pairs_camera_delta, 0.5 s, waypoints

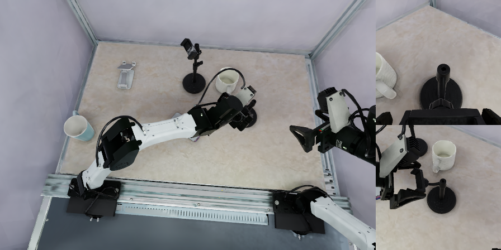R 333 -10 581, -39 -39 83, 87 -46 19, 91. L 205 -68 800, 66 -31 68, 64 71 -30, 91. Camera 883, 1 -37 -93

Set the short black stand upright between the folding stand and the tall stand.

R: position x=-2 y=+2 z=+4 rotation rx=-0.8 ry=-0.1 rz=-1.1 grip=+1 | L: position x=+1 y=+5 z=+3 rotation rx=-1.2 ry=-0.4 rz=-0.1 grip=+1
